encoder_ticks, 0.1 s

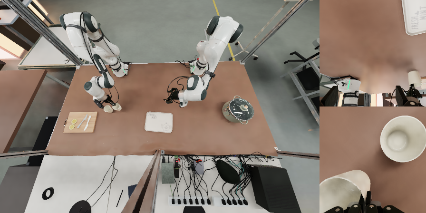R joints 2 5 2 -140 11 149 35, 500 -476 126, 6 10 -99, -65 -75 -11, 5. L joints -15 20 -14 -104 -49 116 -68, 479 76 281, -31 -67 -68, 91 -42 -1, 89. Camera 870 42 1068, -34 -3 -94, 0 100 -3
2073,2109,2067,457,2176,3740,2449,5,1873,2270,1893,861,1493,3371,1271,89

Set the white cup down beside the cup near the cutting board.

2071,2173,2068,450,2192,3819,2425,0,1873,2271,1893,861,1493,3371,1272,89
